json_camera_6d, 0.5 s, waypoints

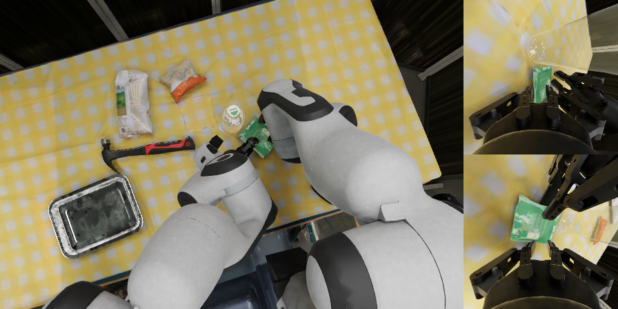R 107 -94 966, -41 -8 91, -79 -46 -40, 30. L 56 -25 948, 45 -41 79, 49 -63 -60, 30. Camera 973, 0 -13 -99
{"right": {"position": [0.107, -0.094, 0.966], "rotation": [-0.450, 0.884, -0.125, -0.794, -0.460, -0.397], "gripper": 0.030}, "left": {"position": [0.056, -0.025, 0.948], "rotation": [-0.748, -0.658, 0.087, 0.486, -0.632, -0.604], "gripper": 0.030}}

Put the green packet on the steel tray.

{"right": {"position": [0.108, -0.095, 0.965], "rotation": [-0.450, 0.884, -0.123, -0.794, -0.460, -0.398], "gripper": 0.030}, "left": {"position": [0.065, -0.038, 0.924], "rotation": [-0.749, -0.657, 0.090, 0.485, -0.636, -0.601], "gripper": 0.023}}
